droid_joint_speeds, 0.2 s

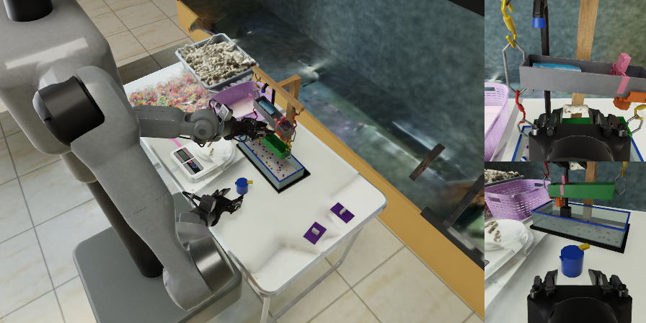R joints -54 42 -53 88 42 24 32, 347 -119 39, 77 39 -50, 46 -89 1, 56. L joints 58 -91 4 -82 -15 18 -33, 554 -30 177, 89 -7 -45, -4 -100 7, 46. Camera -15 -706 1059, 35 53 -77, 83 -55 0

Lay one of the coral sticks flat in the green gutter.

[0.00, 0.00, 0.00, 0.00, 0.00, 0.00, 0.00, 0.37, -0.16, 0.01, 0.22, 0.36, -0.24, -0.45, -0.25, 0.55]
